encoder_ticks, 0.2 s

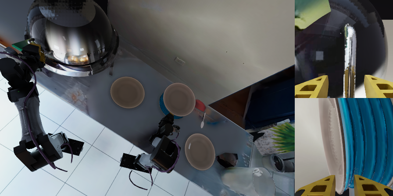R joints -20 94 14 67 -1 90, 353 -356 96, 92 -32 -22, -21 7 -97, 17. L joints 42 70 56 9 35 -87, 354 421 346, 99 12 -7, 7 1 100, 37. Camera -4 0 988, 42 -17 -89, 23 -93 28
1817,3116,2212,2805,2037,3067,17,2525,2846,2687,2153,2449,1055,37

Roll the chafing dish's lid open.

1817,3116,2212,2805,2037,3066,16,2526,2847,2687,2157,2452,1054,36
